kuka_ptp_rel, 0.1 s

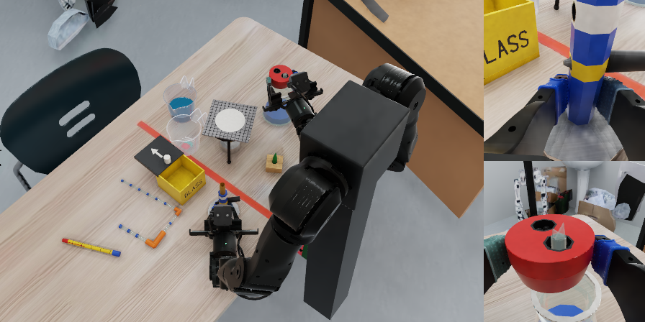R joints -4 13 -14 80 30 -34 27, 334 -280 173, 87 -48 -1, -48 -87 -1, 62. L joints -12 -23 49 34 -9 -19 -56, 256 57 35, 63 -75 -20, -77 -64 0, 22. Camera -186 544 1206, 35 -44 -83, -78 -63 1

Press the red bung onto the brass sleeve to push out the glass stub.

R: PTP_REL {A1 0.82, A2 -0.81, A3 1.15, A4 -1.19, A5 -0.32, A6 0.06, A7 0.13}
R: GRIP(21.4)
L: PTP_REL {A1 0.10, A2 -0.08, A3 -0.03, A4 0.24, A5 -0.02, A6 0.09, A7 0.17}
L: GRIP(0.0)
